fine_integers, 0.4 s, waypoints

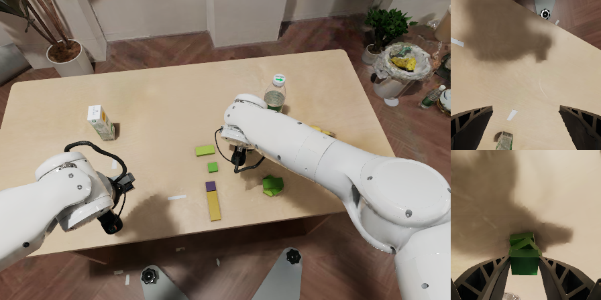R 588 -105 41, 30 -15 -94, 44 90 0, 26. L 428 255 132, 30 17 -94, -48 88 0, 70. Camera 175 13 772, 47 -6 -88, -11 -99 1
58753,-10496,4059,6373,27304,-1069,2622,42808,25511,13211,-6885,27137,1264,6979

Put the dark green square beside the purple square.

58716,-10444,4914,6246,27310,-1128,1786,42837,25490,13222,-6868,27145,1263,6982
